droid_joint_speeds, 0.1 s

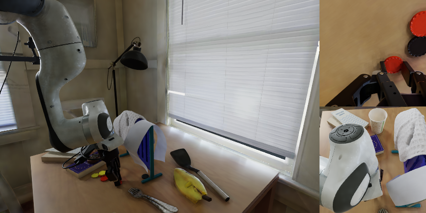R joints 8 32 -6 -135 -52 172 97, 500 49 15, 15 -14 -98, 67 74 0, 30. Camera 192 -506 481, 69 69 -24, 71 -71 -1

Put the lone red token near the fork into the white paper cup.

[-0.14, -0.30, 0.34, -0.10, 0.28, -0.28, -0.20, 1.00]
